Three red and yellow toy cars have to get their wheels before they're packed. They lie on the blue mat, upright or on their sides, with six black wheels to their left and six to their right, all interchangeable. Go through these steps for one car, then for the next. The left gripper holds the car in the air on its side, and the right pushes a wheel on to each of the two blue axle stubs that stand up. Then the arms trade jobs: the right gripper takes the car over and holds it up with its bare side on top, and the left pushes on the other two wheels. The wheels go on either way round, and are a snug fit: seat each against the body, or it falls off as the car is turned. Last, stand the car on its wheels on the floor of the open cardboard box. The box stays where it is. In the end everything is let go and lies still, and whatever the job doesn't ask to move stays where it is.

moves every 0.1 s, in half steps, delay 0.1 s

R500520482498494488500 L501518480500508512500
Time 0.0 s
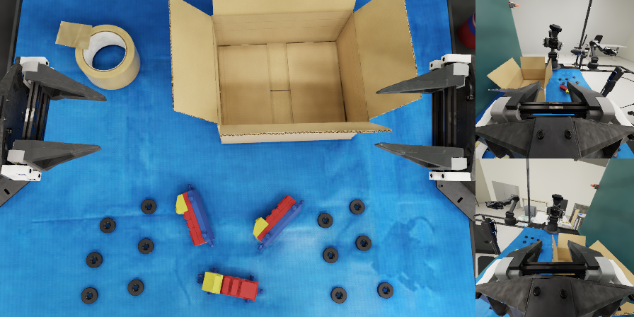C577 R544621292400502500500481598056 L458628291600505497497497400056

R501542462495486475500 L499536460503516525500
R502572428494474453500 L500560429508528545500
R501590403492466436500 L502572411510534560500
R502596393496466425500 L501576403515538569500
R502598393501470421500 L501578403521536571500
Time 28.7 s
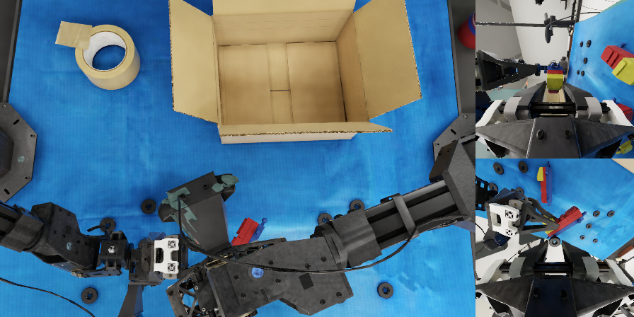C577 R501650244503600498591498541027 L501659251600500500500600499031

R500488500
R500492500
R500494502
hold
hold
hold
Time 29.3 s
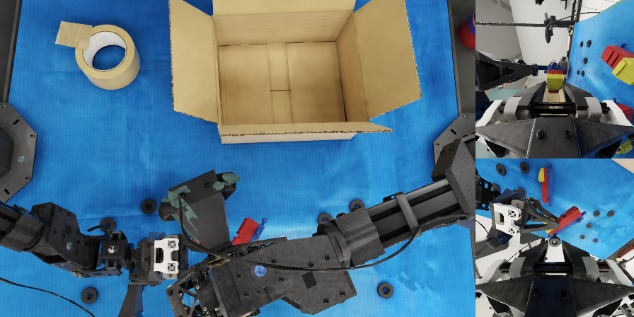C577 R501649244502600497591499541027 L501659251600500500500600499031

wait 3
R500508502
R499512506
R501516508
R501520510
R501516508
R503512505
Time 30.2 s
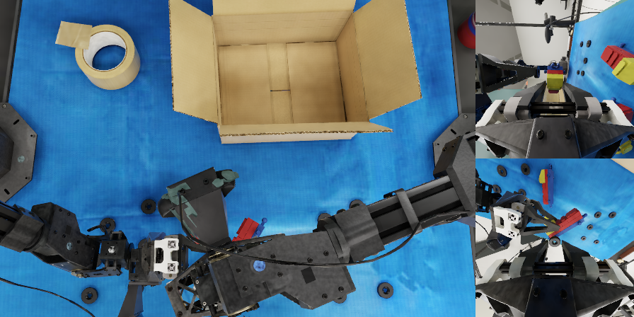C577 R500651245501600497591500541027 L501659251600500500500600499031

R504508501
R504508501
R504508503
R504508503
R502504500
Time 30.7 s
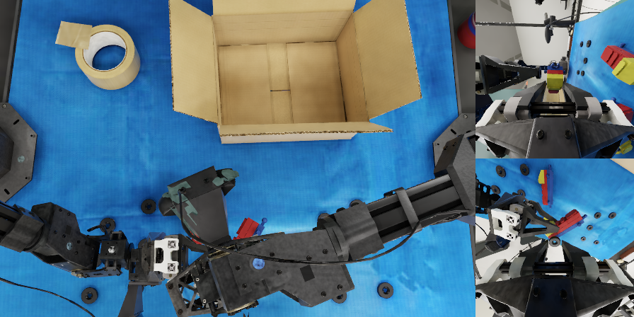C577 R501651245502600497591500541027 L501659251600500500500600499031

R502504500
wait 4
R500506498
R500512498
R500510498
R500510498
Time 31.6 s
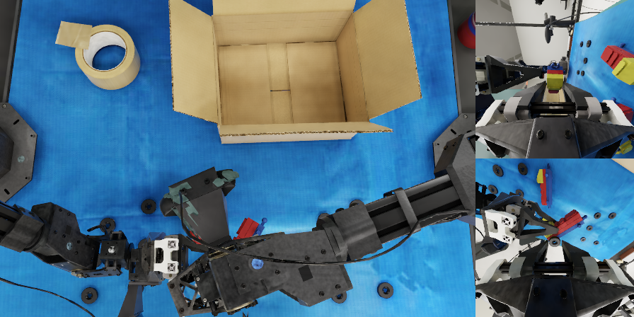C577 R501653245502600497591499541027 L501659251600500500500600499031

R500514498
R500514498
R500518500
R500522500
R500520500
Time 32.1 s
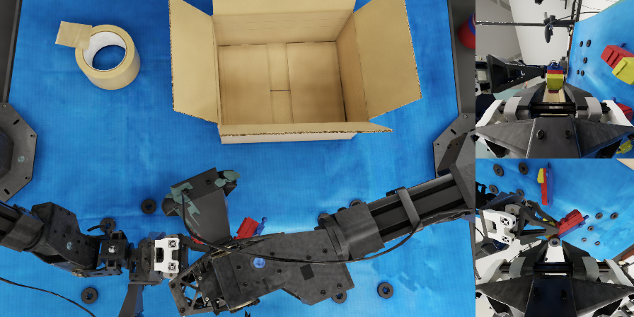C577 R501655245501600497591500541027 L501659251600500500500600499031

R500514500
R502510500
R500512500
R500510500
R500510500
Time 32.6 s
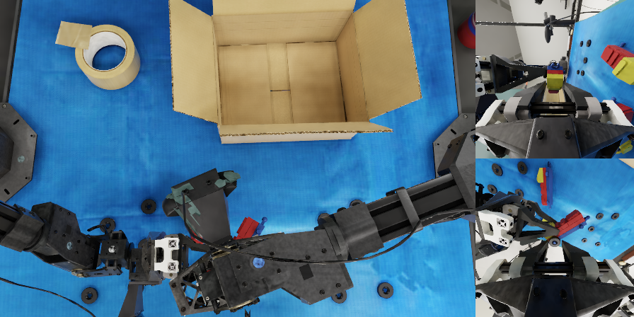C577 R501655245501600497591500541027 L501659251600500500500600499031

R500510500
R502510500
R500508500
R500508500
R500508500
R500508500
R500508500
R500506498
R500506498500498498518
R500506498500500500518
R500502500500500500512
hold
L501500504
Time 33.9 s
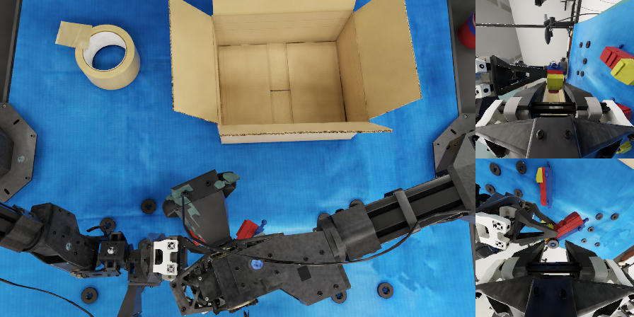C577 R501656245502600498591499541043 L500659250600500500500600499031

L501500504
hold
R498480498
R496458497
R518448498500498498500
R542446502501498496500
R570472505503498496500
R596496505501496496500 L499504496
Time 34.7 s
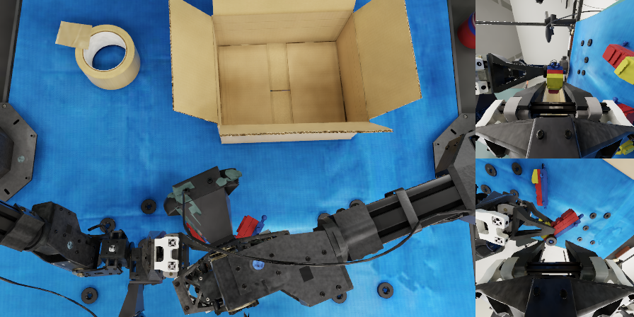C577 R508653248507600500591493541045 L501659253600499502501600498031

R611522503500494500500 L496502487
R621538502500492502500 L494504487
R622554508497492506500 L496500485
R622562508495492509500
R612588507494492511500 L503500510
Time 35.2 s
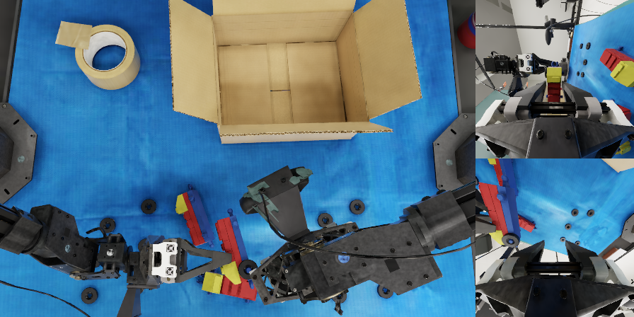C577 R535666250507600501588494547045 L500659249600500499500600499031

R600606504494490511500 L503504510
R561614498497494510500 L503502510
R529616498497498506500 L503502508
R508594497 L501500506
R503574494 L499502504
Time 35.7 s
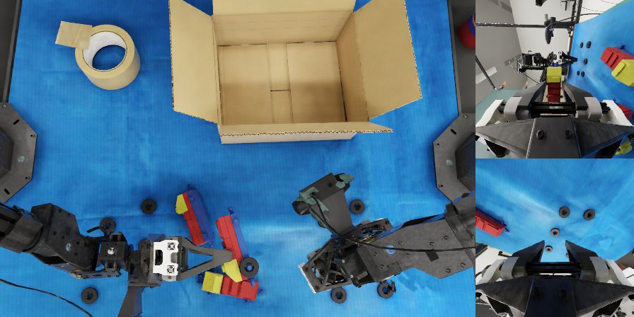C577 R545688251501600500587499550045 L501659250600500500500600499031

R501554494
R501542494
R501524494
R503512494
R503504494
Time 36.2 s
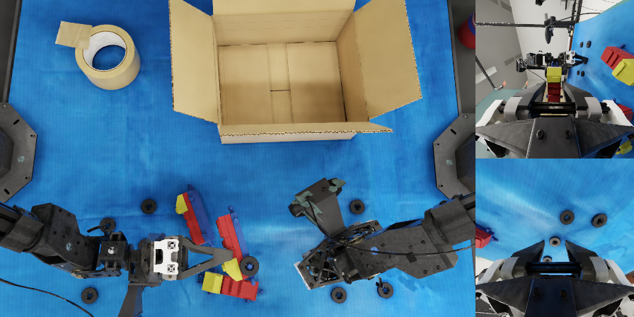C577 R545696251501600500587499550045 L501659250600500500500600499031

R503502494
R501502496
R503502494
R503502494
R501502496
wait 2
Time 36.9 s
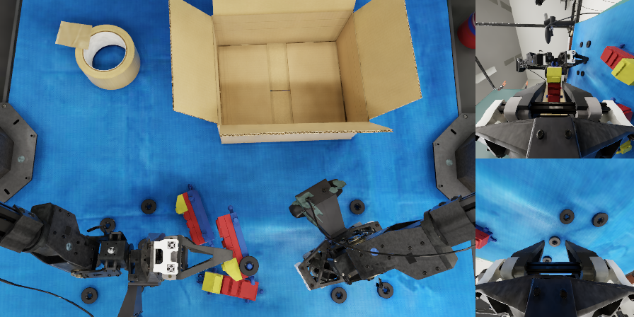C577 R545696251502600499587499549045 L500659250600500500500600499031

hold
hold
R498498498500500500471
R498500500500500500471
R500500498500500500484
R498498500500500502489
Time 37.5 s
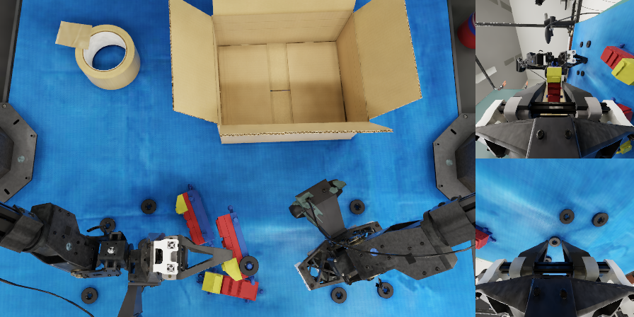C577 R545696251502600499587499549027 L500659250600500500500600499031

R498498500500500500490
R498498500500500500490
R500472500
R498444500
R492396499500498502490
R486362498497496504490
R475344503497488504490
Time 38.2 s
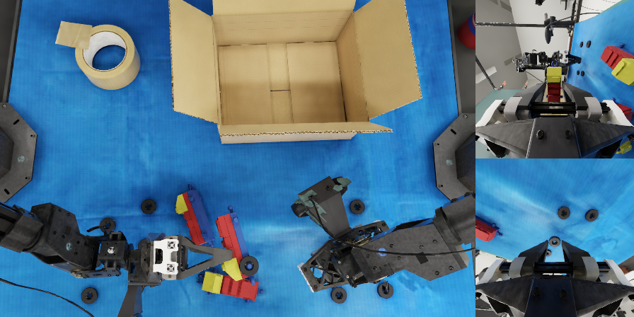C577 R545680251503600500586497551027 L500659250600500500500600499031

R464340509498482502490
R439350518498470500490
R415362529498460500490
R388396535496444501490
R372428539496434501490
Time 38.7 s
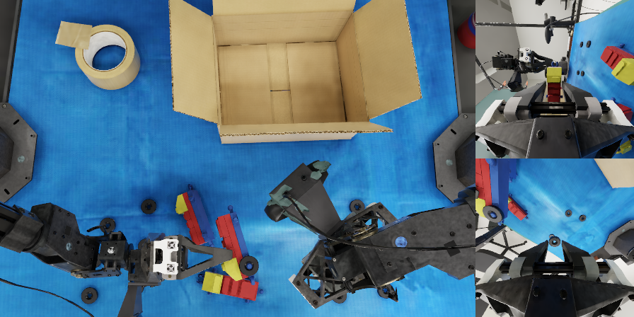C577 R532653253504600499567498574027 L500659250600500500500600499031

R374456537495438503490
R386468535495444505490
R422490526497466506490
R449506519497484504490
R472504510497494504490
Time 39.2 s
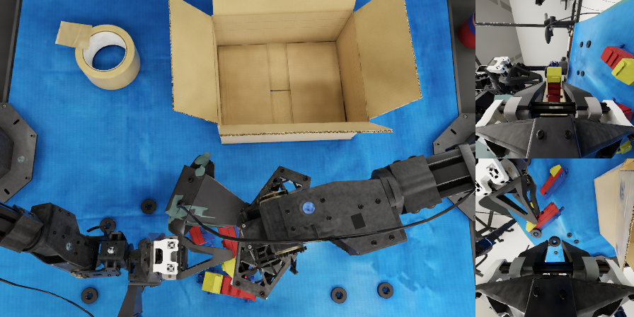C577 R511650258504600498535500594027 L500659250600500500500600499031

R485496510
R491488509
R491488507
R491488509
R493488507
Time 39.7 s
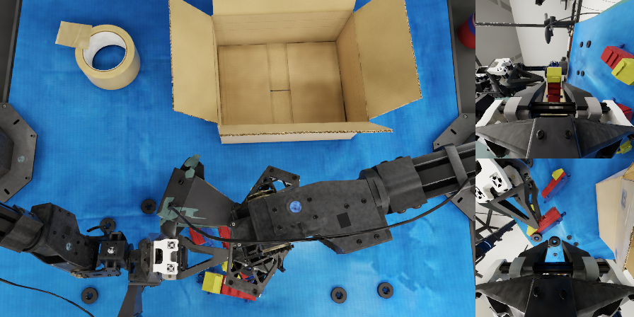C577 R510651258504600498534501594027 L500659250600500500500600499031

R495492509
R495492503
R498494502
R500496500
R500496500
